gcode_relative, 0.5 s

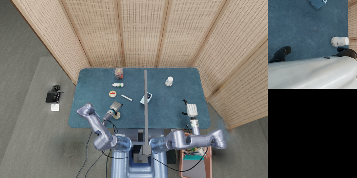R 322 -372 223, 51 41 -75, 82 2 57, 98, tips -2 76 138, -9 158 140, -21 78 98, -34 85 78, -49 82 69. L 334 203 58, -5 -11 -99, 91 -42 0, 88, tips -11 74 138, -1 150 141, 12 80 93, 28 85 80, 45 83 72. Camera -127 32 1411, 46 2 -89, 2 -100 -1

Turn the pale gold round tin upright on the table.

T1 G91 G1 X0.0 Y0.0 Z0.0 A0.0 B0.0 C0.0 S97.2
T2 G91 G1 X-19.7 Y13.7 Z2.3 A-2.4 B1.2 C0.9 S96.0
